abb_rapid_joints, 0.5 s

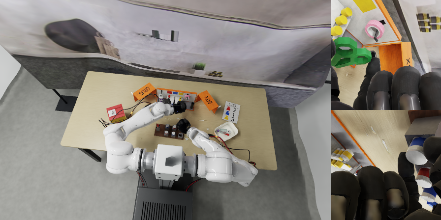R joints -86 -44 40 -108 -88 0 7, 359 -77 50, 8 5 -100, -86 -51 -10, 19, tips -36 -147 185, -18 -169 182, -25 -129 97, -21 -133 86, 2 -125 79. L joints 53 -65 -28 -88 145 -23 17, 515 -52 149, 77 3 -64, 8 -100 5, 49, tips -48 116 203, -23 173 199, -20 121 109, -9 124 99, 0 122 84. Camera -181 10 1372, 46 3 -89, 10 -100 1
T_ROB_R: MoveAbsJ [-86.0,-43.9,39.9,-107.8,-88.4,0.0,6.6], vmax, fine, tool0;
T_ROB_R: g_MoveTo 19.4;
T_ROB_R: Set_thumb [-36.0,-146.6,185.0];
T_ROB_R: Set_index [-18.4,-169.3,181.9];
T_ROB_R: Set_middle [-25.3,-128.8,97.5];
T_ROB_R: Set_ring [-20.9,-133.5,86.4];
T_ROB_R: Set_little [2.0,-124.7,79.1];
T_ROB_L: MoveAbsJ [53.2,-64.9,-28.2,-88.1,145.0,-23.5,16.6], vmax, fine, tool0;
T_ROB_L: g_MoveTo 48.6;
T_ROB_L: Set_thumb [-48.5,115.7,202.5];
T_ROB_L: Set_index [-23.0,173.0,199.2];
T_ROB_L: Set_middle [-20.4,121.2,109.5];
T_ROB_L: Set_ring [-8.7,123.6,99.1];
T_ROB_L: Set_little [-0.5,121.6,84.2];

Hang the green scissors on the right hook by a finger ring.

T_ROB_R: g_MoveTo 0.0;
T_ROB_R: Set_thumb [-36.1,-146.7,185.0];
T_ROB_R: Set_index [-18.7,-169.8,182.2];
T_ROB_R: Set_middle [-25.4,-128.9,97.4];
T_ROB_R: Set_little [2.1,-124.6,79.3];
T_ROB_L: MoveAbsJ [46.8,-72.3,-21.9,-74.6,152.4,-14.0,21.2], vmax, fine, tool0;
T_ROB_L: g_MoveTo 0.0;
T_ROB_L: Set_thumb [-48.6,115.7,202.5];
T_ROB_L: Set_index [-23.2,173.4,199.3];
T_ROB_L: Set_ring [-8.7,123.6,99.0];
